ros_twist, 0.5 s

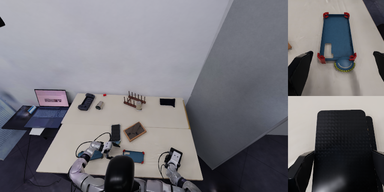R 223 -312 50, 68 -31 -66, -46 -88 -6, 75. L 256 102 82, -11 -90 -43, -99 12 1, 82. Camera -101 -68 1036, 70 -3 -71, -2 -100 2

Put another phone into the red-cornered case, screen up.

right_twist: {linear: {x: 0.008, y: 0.106, z: 0.021}, angular: {x: 0.09, y: -0.20, z: 0.70}}
right_gripper: {position: 0.060}
left_twist: {linear: {x: 0.000, y: 0.000, z: 0.000}, angular: {x: 0.00, y: 0.00, z: 0.00}}
left_gripper: {position: 0.083}
